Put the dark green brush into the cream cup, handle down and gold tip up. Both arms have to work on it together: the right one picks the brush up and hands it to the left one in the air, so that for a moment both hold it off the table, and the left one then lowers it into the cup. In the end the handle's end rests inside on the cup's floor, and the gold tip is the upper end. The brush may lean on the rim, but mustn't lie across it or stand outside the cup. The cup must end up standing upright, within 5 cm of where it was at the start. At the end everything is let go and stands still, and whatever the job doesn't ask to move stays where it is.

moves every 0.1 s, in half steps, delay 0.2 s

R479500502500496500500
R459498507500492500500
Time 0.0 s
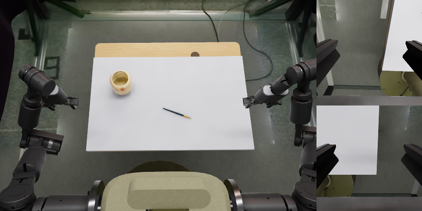C572 R610781342500600502600500502079e636745301 L402785340503600498600497506079e384749297

R411498511500480500500
R369498516500468500500e434478538
R352502516500462500500e425472539
R353502518503462501500
R352506516503460501500
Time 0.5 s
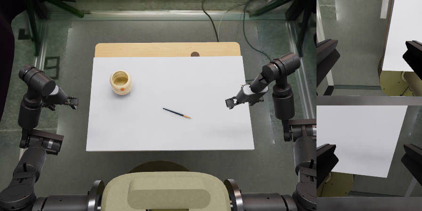C572 R589783343501600500598499520079e624743306 L402785340503600498600497505079e384749297

R354510516500458500500
R357516517500456500500
R354520516501452502500
R360534513498444501500
R361544512498438501500
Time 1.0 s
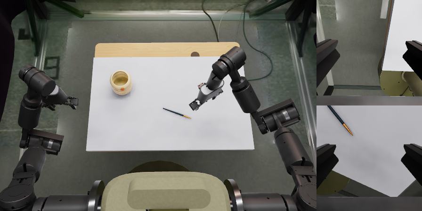C572 R551787347501600500582500558079e599737312 L402785340503600498600497505079e384749297

R392546512501444502500
R419544509501450502500
R450534506500466500500
R476522504500480500500
R487508506501490502500
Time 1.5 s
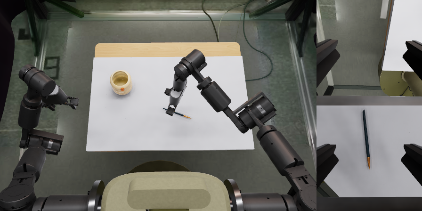C572 R523800349501600499541501591079e578729311 L402785340503600498600497505079e384749297

R497500503
R500496504
R500496504e504490505
hold
hold
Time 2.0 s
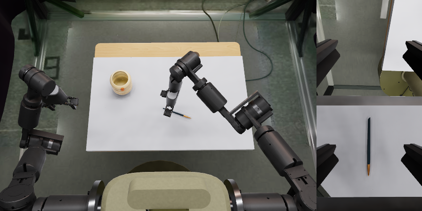C572 R520802349500600499534501594079e575728310 L402785340503600498600497505079e384749297

hold
hold
hold
hold
hold
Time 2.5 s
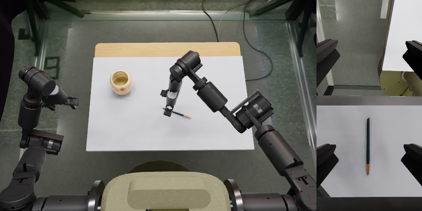C572 R520802350500600499534501594079e576727311 L402785340503600498600497505079e384749297

hold
R504512498500500500460
R507524495500500500460
R509552492499502498460
R512578493499504498478
R508570494
